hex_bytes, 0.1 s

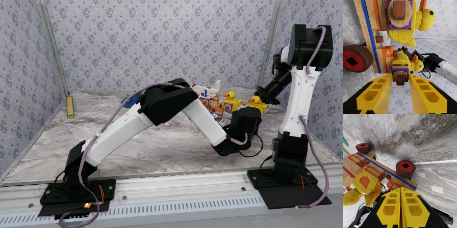R 337 420 764, -63 76 -14, 75 56 -36, 0. L 304 404 691, 45 0 89, -1 -100 0, 30. Camera 510, 0 50 87, 100 0 0

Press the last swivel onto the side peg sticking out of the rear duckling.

8018078017FB7FA7F9FFF8037FC7FE800800800FFF
